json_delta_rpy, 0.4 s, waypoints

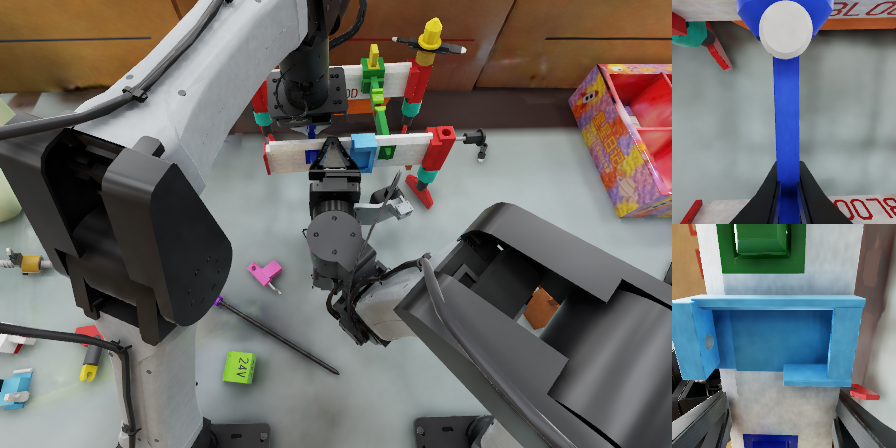R 384 3 145, 100 -1 0, 0 4 -100, 62. L 440 35 155, 22 1 -98, 7 -100 0, 10. Camera 80 6 553, 43 -1 -90, -3 -100 0

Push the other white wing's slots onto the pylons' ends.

{"right": {"position": {"x": 0.0, "y": 0.5, "z": 1.2}, "rotation": {"roll": 0.0, "pitch": -0.3, "yaw": 0.2}, "grip": 0.22}, "left": {"position": {"x": -1.4, "y": -1.1, "z": -1.5}, "rotation": {"roll": 0.1, "pitch": 0.4, "yaw": 0.0}, "grip": 0.00}}
